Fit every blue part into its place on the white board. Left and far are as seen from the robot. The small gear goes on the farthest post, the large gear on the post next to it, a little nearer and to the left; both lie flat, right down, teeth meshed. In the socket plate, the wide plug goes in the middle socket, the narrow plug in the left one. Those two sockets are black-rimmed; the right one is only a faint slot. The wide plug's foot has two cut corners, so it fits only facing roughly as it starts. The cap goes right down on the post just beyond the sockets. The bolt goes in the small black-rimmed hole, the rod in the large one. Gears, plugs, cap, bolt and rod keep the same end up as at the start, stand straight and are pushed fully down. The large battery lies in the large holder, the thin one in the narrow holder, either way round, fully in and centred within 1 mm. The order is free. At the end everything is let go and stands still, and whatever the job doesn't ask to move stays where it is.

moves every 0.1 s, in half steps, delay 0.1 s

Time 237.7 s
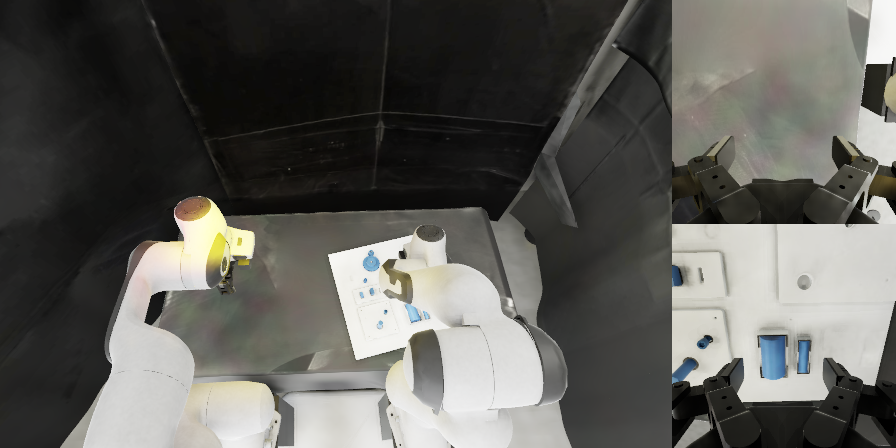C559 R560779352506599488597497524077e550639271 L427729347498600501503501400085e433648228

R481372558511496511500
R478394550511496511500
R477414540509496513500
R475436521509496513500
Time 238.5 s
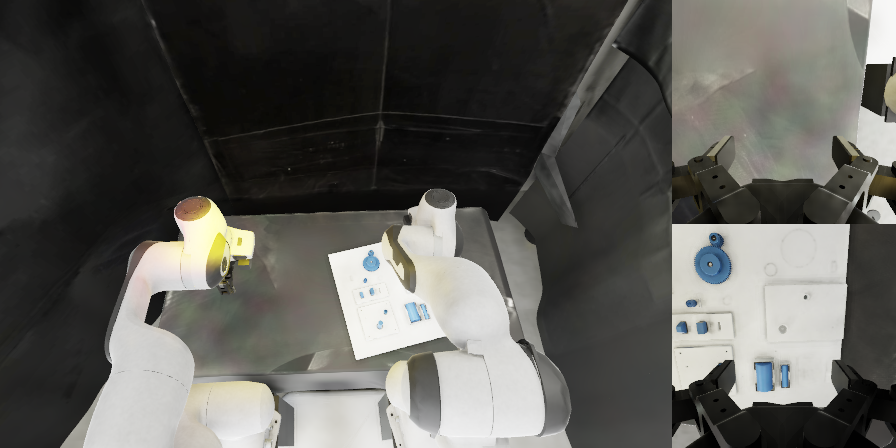C559 R561756369505600499597496523085e549639264 L427729347498600501503501400085e433648228

R475482475501494510500
R475482475501496510500
R477482475501496510500
R481484476501496508500
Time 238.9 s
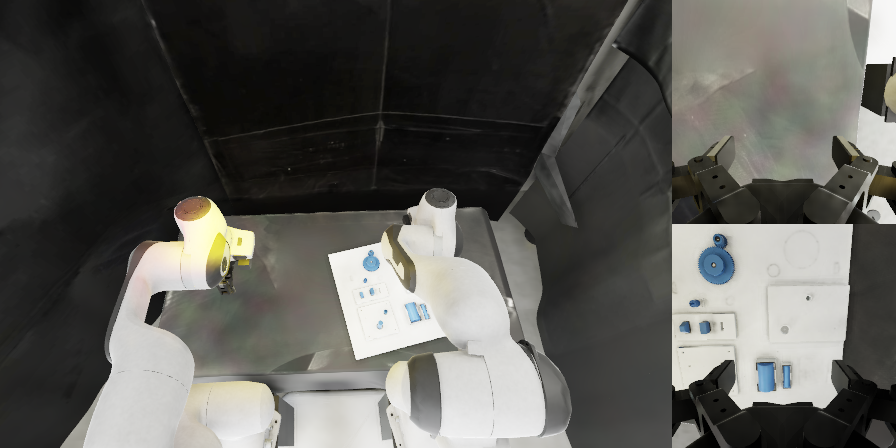C559 R560756369503600499597497524085e549640263 L427729347498600501503501400085e433648228

R488486478501498506500
R496490485
R499496492
hold
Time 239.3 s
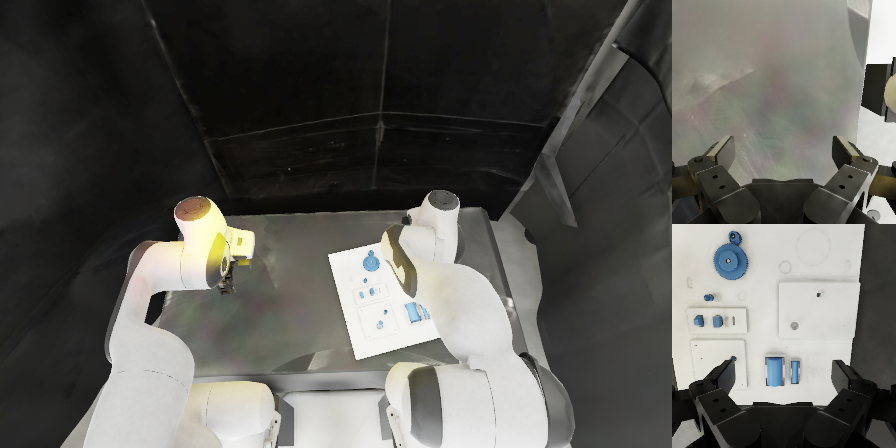C559 R558754366500600500597501525085e548640259 L427729347498600501503501400085e433648228

R502504502
R502504504
R501504506
R501504506
R501504506
R501504506
R501504506
R501504506
R501504506
R501502506
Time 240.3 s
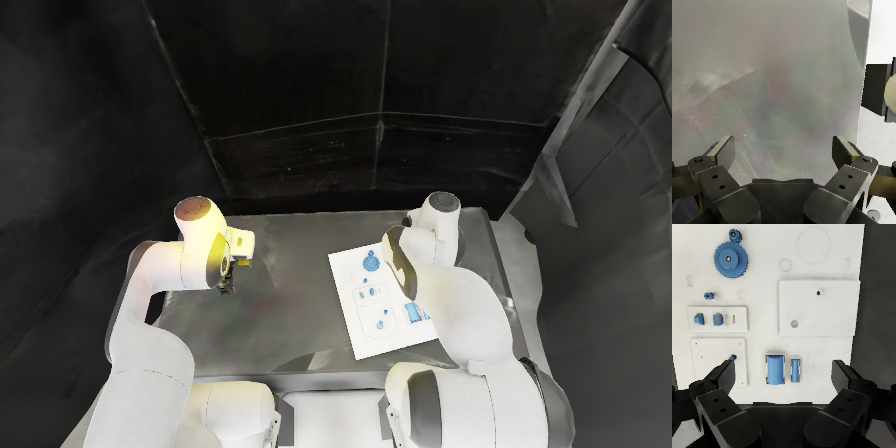C559 R558754365500600499597501525085e548640258 L427729347498600501503501400085e433648228

R501500506
R501498508
R501498506
hold
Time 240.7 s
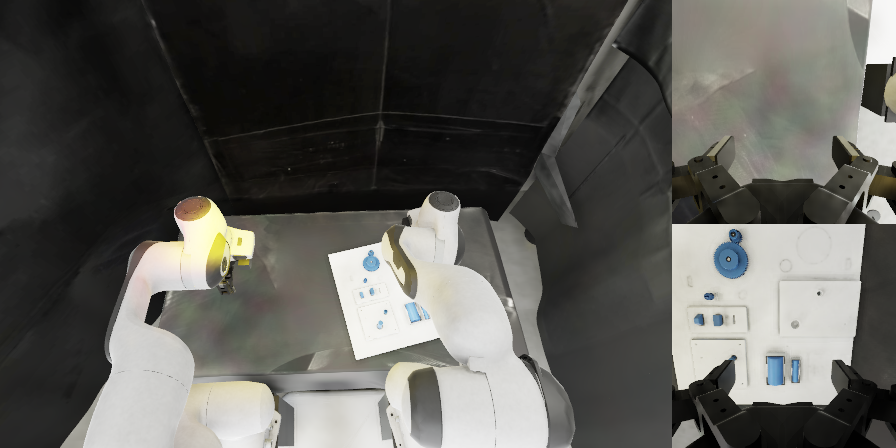C559 R558754366499600499597501525085e548640259 L427729347498600501503501400085e433648228

hold
hold
hold
hold
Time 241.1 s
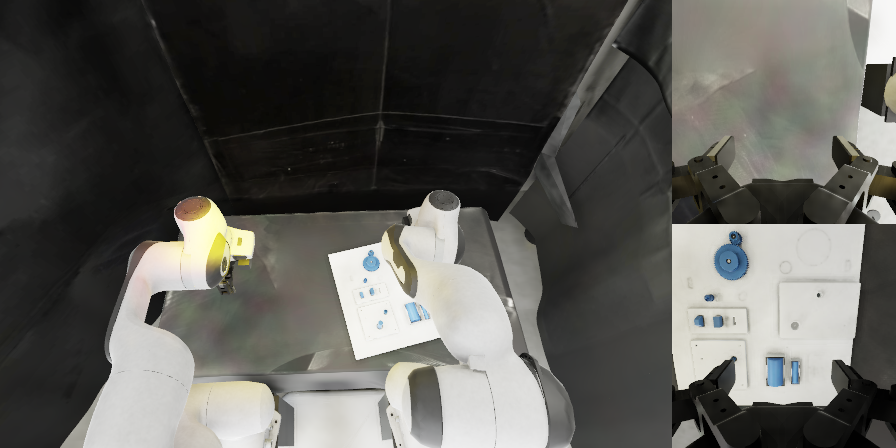C559 R558754366499600499597501525085e549640259 L427729347498600501503501400085e433648228

hold
hold
hold
hold
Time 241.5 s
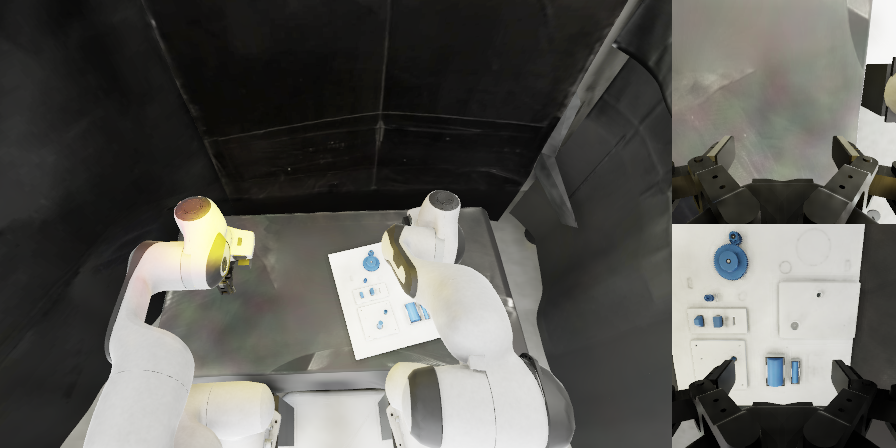C559 R558754366499600499597501525085e549640259 L427729347498600501503501400085e433648228

hold
hold
hold
hold
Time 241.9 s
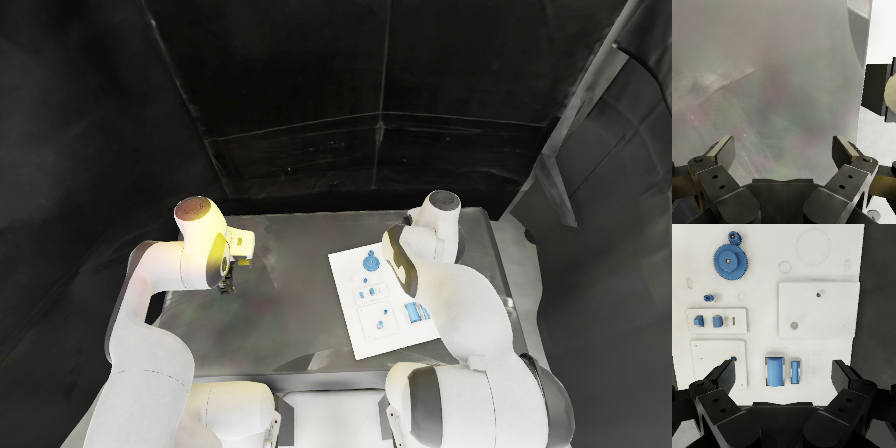C559 R558754366499600499597501525085e549640259 L427729347498600501503501400085e433648228

hold
hold
hold
hold
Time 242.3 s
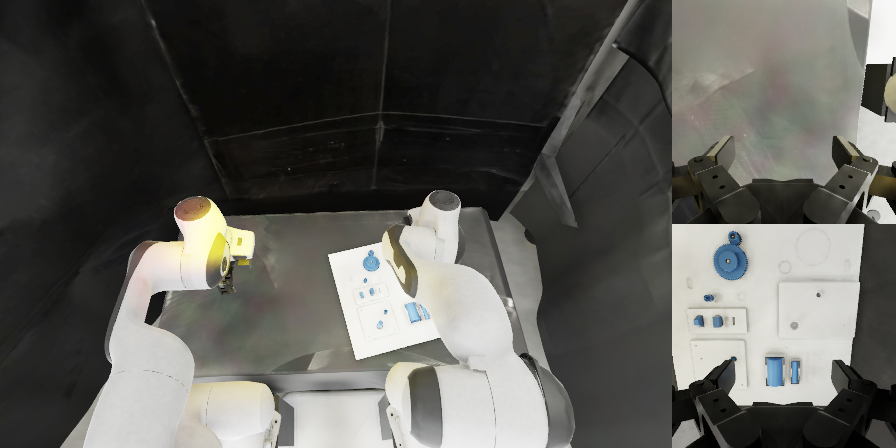C559 R558754366499600499597501525085e549640259 L427729347498600501503501400085e433648228

done
